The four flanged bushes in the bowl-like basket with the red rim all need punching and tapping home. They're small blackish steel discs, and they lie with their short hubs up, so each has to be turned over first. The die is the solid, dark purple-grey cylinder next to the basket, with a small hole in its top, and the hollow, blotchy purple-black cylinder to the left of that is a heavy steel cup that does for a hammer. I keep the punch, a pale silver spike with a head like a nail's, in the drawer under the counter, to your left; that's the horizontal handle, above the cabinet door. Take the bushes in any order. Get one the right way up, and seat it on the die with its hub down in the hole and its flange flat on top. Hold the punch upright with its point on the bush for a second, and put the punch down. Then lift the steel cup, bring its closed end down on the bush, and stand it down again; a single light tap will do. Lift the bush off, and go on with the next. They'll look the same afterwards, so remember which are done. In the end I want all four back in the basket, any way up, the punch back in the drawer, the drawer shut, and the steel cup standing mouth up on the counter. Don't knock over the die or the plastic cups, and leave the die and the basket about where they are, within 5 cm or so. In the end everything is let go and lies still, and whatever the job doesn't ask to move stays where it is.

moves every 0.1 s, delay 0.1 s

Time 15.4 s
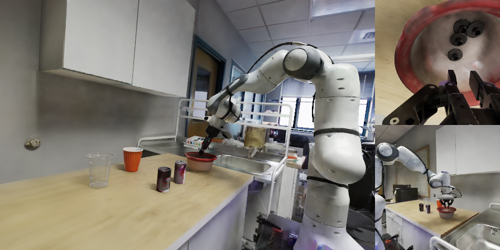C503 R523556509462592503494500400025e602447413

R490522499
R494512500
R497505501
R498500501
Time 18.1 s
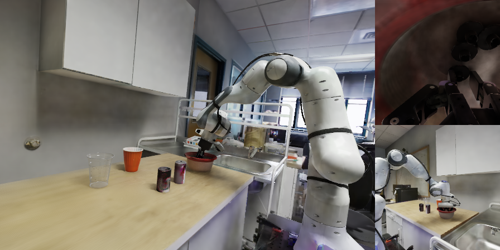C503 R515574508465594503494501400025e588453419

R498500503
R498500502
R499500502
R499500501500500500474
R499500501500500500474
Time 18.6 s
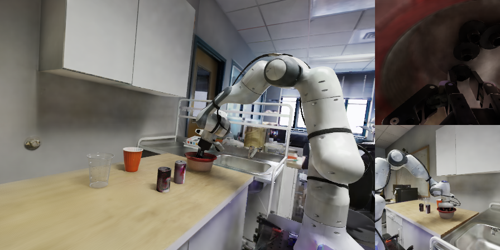C503 R515574509465594503494501400024e588453419

R499500501500500500477
R500500500500500500487
R500501500500500499488
R500500500500500499488
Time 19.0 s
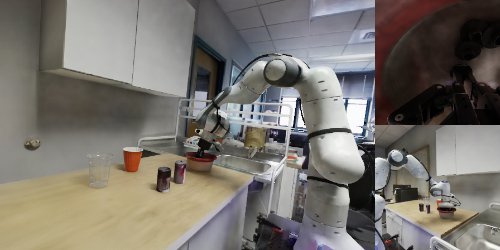C503 R515574509465594503494501400012e588454419

R500500500500500499488
R501500499
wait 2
R505490499
R508480498
R514465497
R518452495
R526443489503498498490
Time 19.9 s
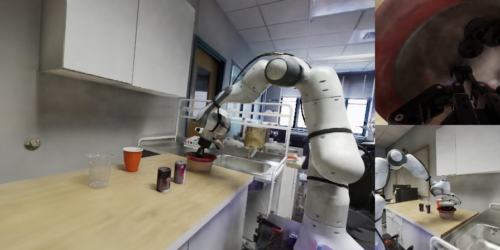C503 R516571511467594505495503400012e590452418

R532440484507495494490
R540449473514490486490
R543459465518486481490
R534474465514488485490
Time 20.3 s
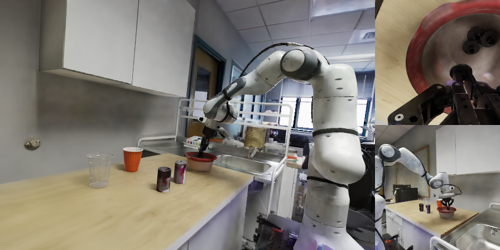C503 R524555512477596514503515401012e601448413

R534482464516487483490
R537485465518485479490
R541487465521482473490
R544487465521482470490
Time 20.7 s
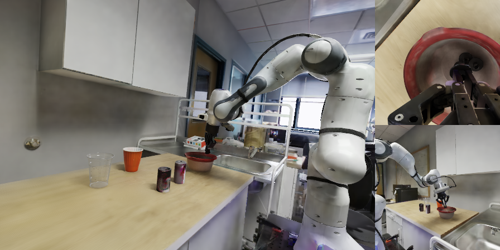C503 R533549505496595531525531408012e613444405

R546489467520482468490
R547492470520483466490
R547496471519484464490
R546500472518485463490
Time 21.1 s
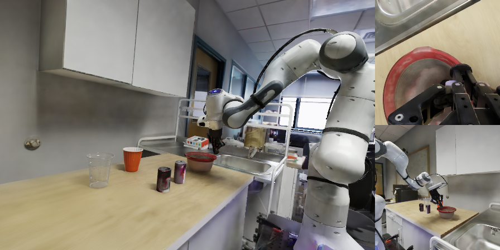C503 R544547497520583552555535424012e619443399

R545507473516486462490
R544513475515488461490
R541527477514490462490
R536541479513492464490
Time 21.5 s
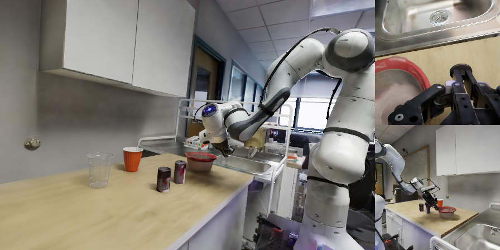C503 R557550489541560569577518439012e616443397

R525549485509494474490
R515551491506497483490
R508543498504499491490
R504535501503500495490
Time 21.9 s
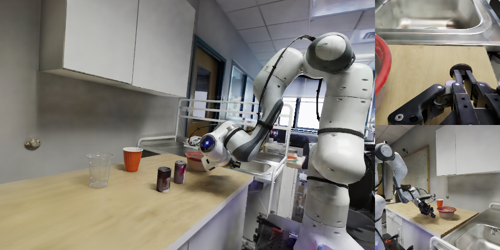C503 R564564484550543576583501445012e603445401

R501524502503500498490
R499518502
R499513502
R499512502
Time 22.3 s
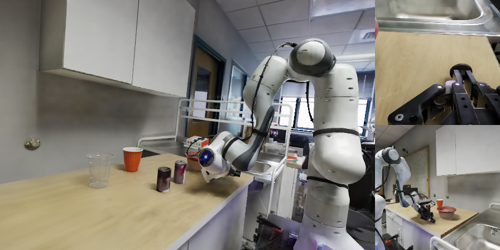C503 R565573484551540576583499445012e594448406

R499508501
R499504501
R500504500
R500504499
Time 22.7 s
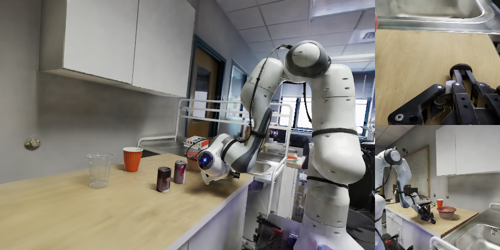C503 R565574485551539577583499445012e592449407

R500504499
R500504499
R500504499
R501504499
R495504490
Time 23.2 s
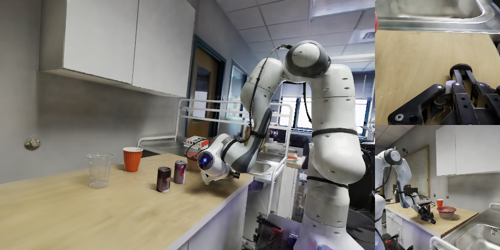C503 R564574485551539577583500445012e592449407

R490504482
R484503472
R481502465
R480499462499502500534
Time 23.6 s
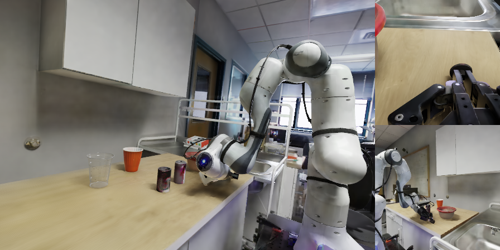C503 R561574481549539578584501446012e591449406

R481497462499502500534
R485490467500503500533
R488482472501503499524
R493472480501503499515
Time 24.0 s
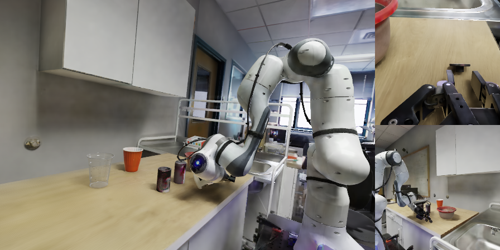C503 R554574471549540578585501447035e589449403

R496464485500503499506
R495452497498505510500
R493443506495507521500
R491443518492511533500
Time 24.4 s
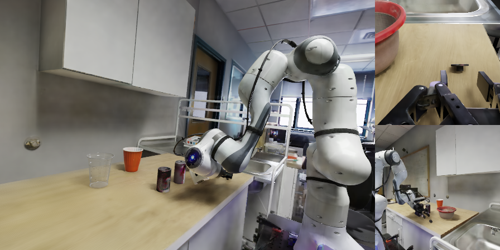C503 R549567468549541577583506445046e593448401

R490449527489514541500
R491459533486518545500
R490467535485520546500
R488475534484522544500
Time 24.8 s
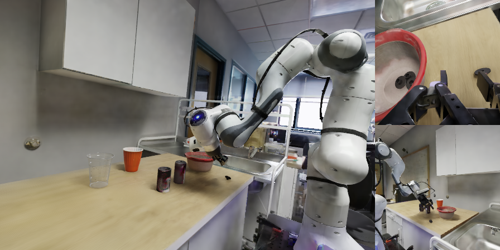C503 R544554477538565566566531431046e610444397

R485480534483523543500
R482485533482525541480
R480488535481526539480
R478492536479528537483
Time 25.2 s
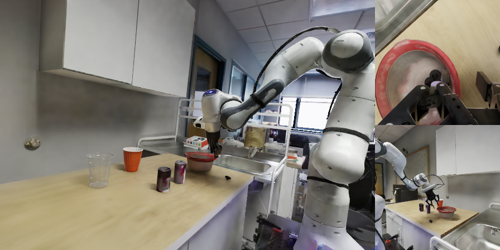C503 R539549488518587546528540413038e618443398

R476497539477528535493
R473508541476528531500
R471516543476527528500
R472529537481521520500
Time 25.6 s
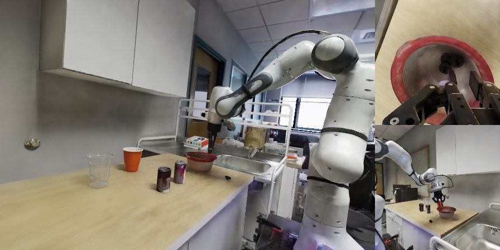C503 R534549498493598521486519403025e615444403

R474538531487514513500
R479536520493507507500
R484529512497502504500
R490514507
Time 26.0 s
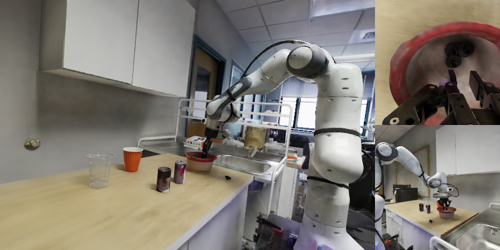C503 R528560506482598509468503405025e603447412

R494502504
R495495502500498503500
R496493500500498503500
R496493500500498503500
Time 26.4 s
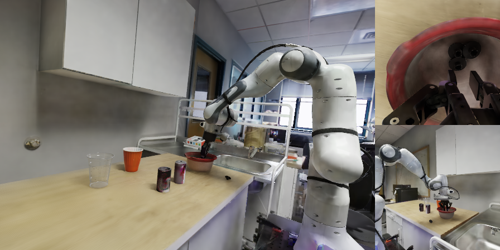C503 R527563508482598509467502406025e599448414

R497494499
R498495499
R499496499
R501497499
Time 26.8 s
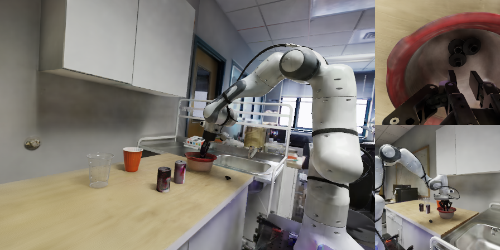C503 R526563508480598508468502405025e599448414

R501497498
R501498498
R501499498
R501500498
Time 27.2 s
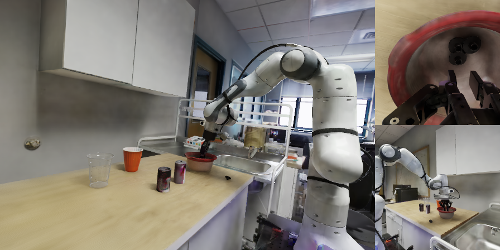C503 R525562508479597509469502405025e599448414

R502501497
R502501497
R501501497
R501501498
hold
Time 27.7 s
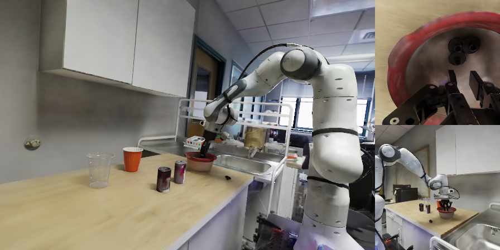C503 R526562508479597508469502405025e600448414

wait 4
R499509500500500498500
R498517500
R497526501500500497500
R495532504500501497500
R494531507
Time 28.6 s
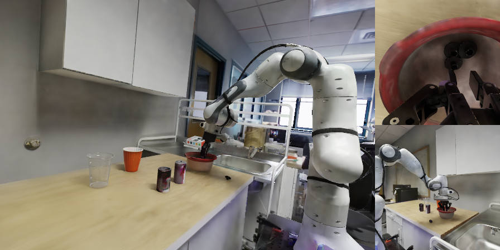C503 R526565506481598507469501405025e599448414

R494528509
R494523510
R494519510
R495513509
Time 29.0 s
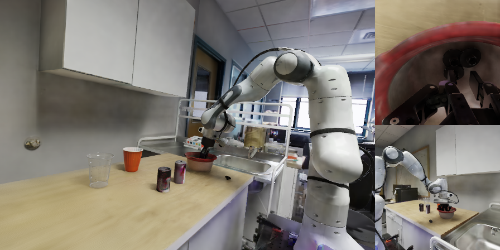C503 R525572506482598507468501405025e595450416

R495509509
R495506509
R495505509
R495505509
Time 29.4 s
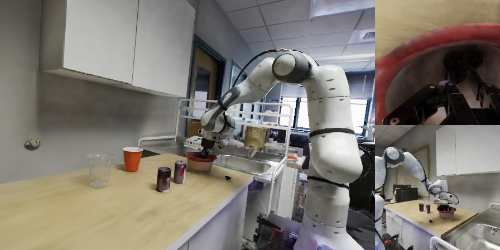C503 R525574506482598507468501405025e594451417

R495505509
R495505508501500500474
R496504506501500499474
R497502504500500499477
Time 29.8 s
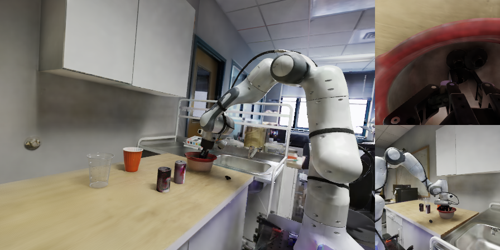C503 R524574507482598508468502405018e593451418

R499501501500500499487
R501501499500500500488
R502501498499500500488
R502501498499500500488
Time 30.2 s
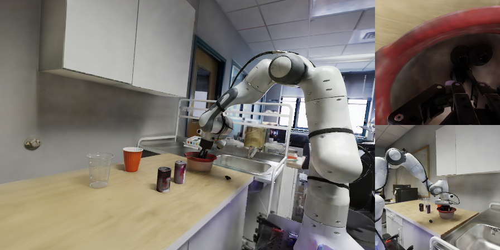C503 R523574509482598508468502405012e592452418

R502501498
R502501498
R502501498
R502501498
R502501498
R502501498
R502501498
R502501498
R504489497
R506478496
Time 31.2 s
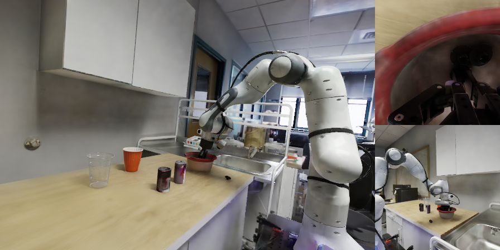C503 R524574509482598508468502405012e592452418

R509461495
R510445496
R515434490508495495490
R520429483513489491490
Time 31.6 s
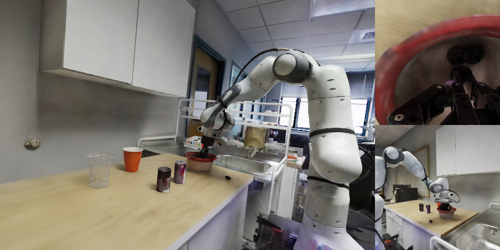C503 R526568507483598506471501404012e596450416

R524438471520481483490
R525450460524476478490
R525463453525472474490
R524472452525471472490
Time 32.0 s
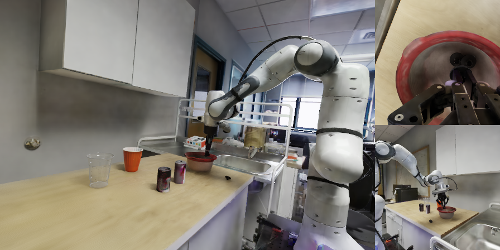C503 R533552502501597523495523403012e608445407

R525478454523471469490
R525482458522472467490
R525486460520473465490
R523490462519473464490
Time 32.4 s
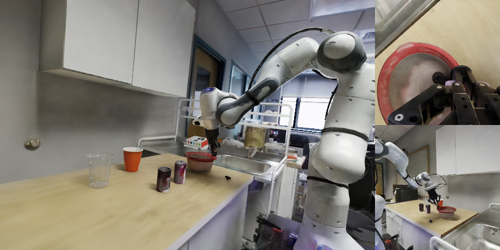C503 R541548489525585546536536414012e616443399

R522497463517475462490
R521502464515476460490
R519516466513479459490
R516530469511481458490
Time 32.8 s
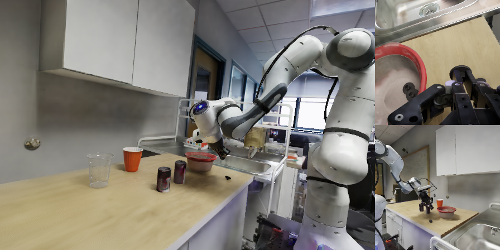C503 R550549476544562565569523431012e613444396

R508543479508485468490
R500550488506489477490
R494545498505494489490
R491538503505496496490
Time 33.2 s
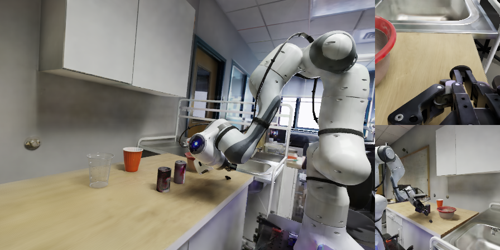C503 R556563468553541574582498443012e599446399

R487527505505498501490
R484520505504498504490
R484515504504498505490
R484513504504497505490
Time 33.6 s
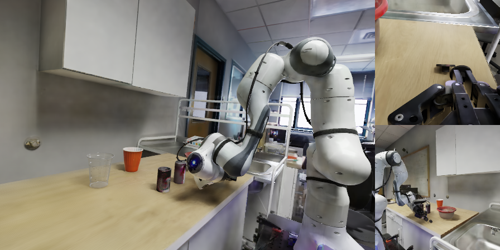C503 R557573467555537575582494443012e588449402

R485508504503497506490
R485505504503497506490
R485505503502497506490
R485505502502497506490
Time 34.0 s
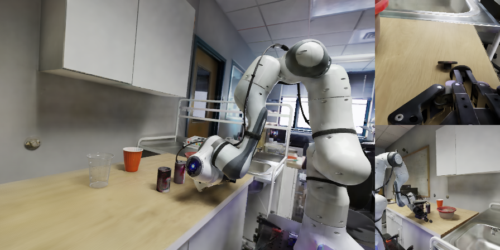C503 R557574468555536575582494443012e586451403

R486505502502498506490
R486505502502498506490
R488505502501498505490
R491505501501498504490
R495505500
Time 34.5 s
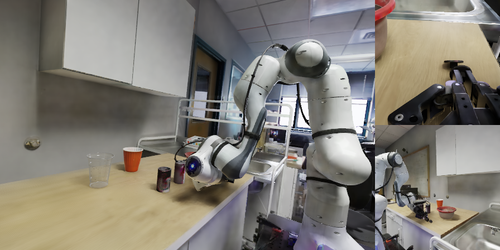C503 R554574469552536577583499444012e585451403

R498505499
R499505499
R500505499
R500505499
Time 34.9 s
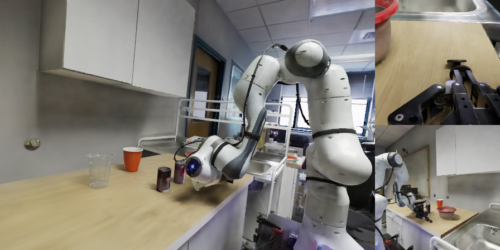C503 R553574469551536578583501445012e585451403

R494505491
R489505482
R483504472
R481503465
R482500460498502499534
R483498460498503499534
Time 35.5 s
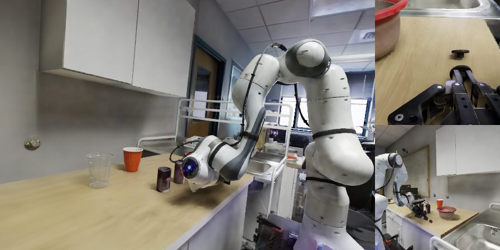C503 R547574463549537579585502447012e583451401

R486491464499503498533
R489479471501503497524
R495469478501504497515
R500460485501504497506
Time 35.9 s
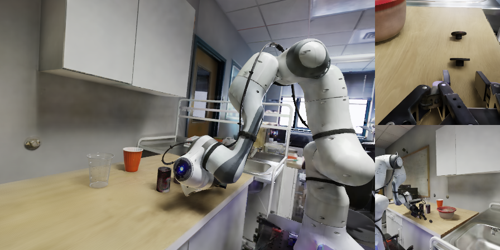C503 R540575453548539578585502447043e581452399

R499447500492502496500
R498436513483500496500
R497434530472498496500
R497439544463496498500
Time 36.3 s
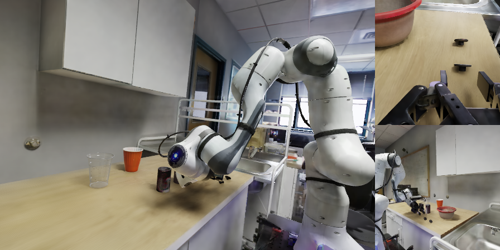C503 R536566453549544575585496448046e586450398

R499449552458494499500
R499459554456492500500
R497468552456489501500
R494476549456487502500
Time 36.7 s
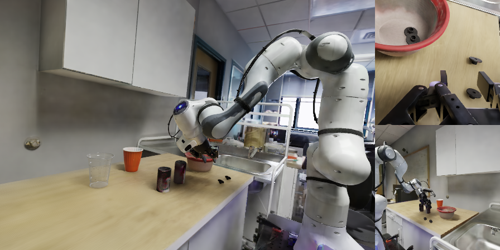C503 R532553470545572554588477458046e600445400

R492482547457485504480
R489486547457484506480
R486493547458482508483
R484499548458481509492
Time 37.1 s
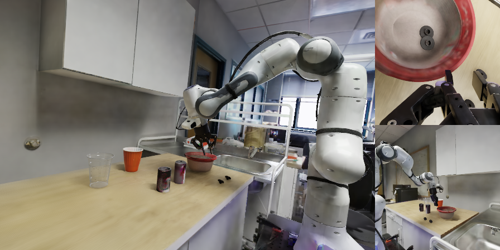C503 R531548486534591523594470481029e601446406

R485509544459481510500
R486516540460481510500
R489527525468484509500
R491534511476488507500
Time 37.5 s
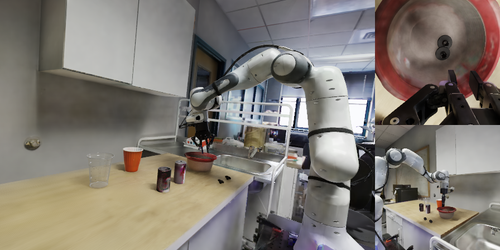C503 R529552502522597493598479506025e591452419

R494528496484491504500
R495517486489493503500
R494502484492495503500
R494492485494496504500
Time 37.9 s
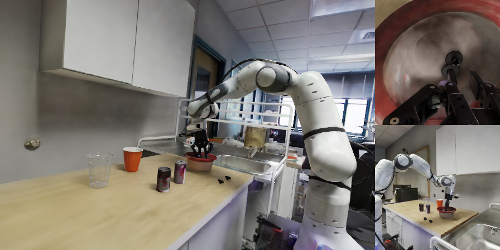C503 R529564506521596482597481514025e584459428

R495488487495496504500
R495487488495496504500
R496488487495496504500
R496488487495497504500
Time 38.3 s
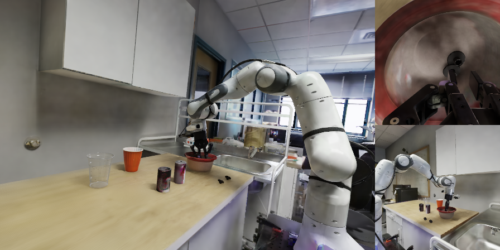C503 R528565506520596482597482515025e584459428

R498489488495498503500
R502490490496498502500
R503493493
R503496496
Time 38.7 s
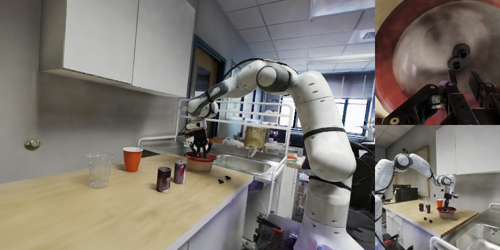C503 R527562503518596479597486518025e585459428

R502500497
R501502498
R501503498
R501503499
